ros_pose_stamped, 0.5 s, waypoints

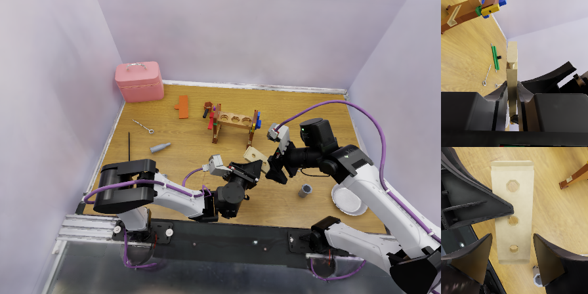R 186 -121 189, 30 68 -67, 89 -46 -7, 65. L 198 -71 188, 95 -30 -2, -7 -30 95, 12. Camera -171 36 843, 54 2 -84, 6 -100 2
right_pose: {position: {x: 0.1864, y: -0.1207, z: 0.1888}, orientation: {x: -0.787, y: -0.465, z: -0.329, w: 0.237}}
right_gripper: {position: 0.0654}
left_pose: {position: {x: 0.1977, y: -0.0710, z: 0.1884}, orientation: {x: 0.634, y: 0.328, z: 0.496, w: 0.494}}
left_gripper: {position: 0.0119}

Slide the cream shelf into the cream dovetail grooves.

right_pose: {position: {x: 0.2046, y: -0.1339, z: 0.2313}, orientation: {x: -0.778, y: -0.488, z: -0.321, w: 0.234}}
right_gripper: {position: 0.0663}
left_pose: {position: {x: 0.1976, y: -0.0706, z: 0.1877}, orientation: {x: 0.634, y: 0.329, z: 0.496, w: 0.494}}
left_gripper: {position: 0.0000}
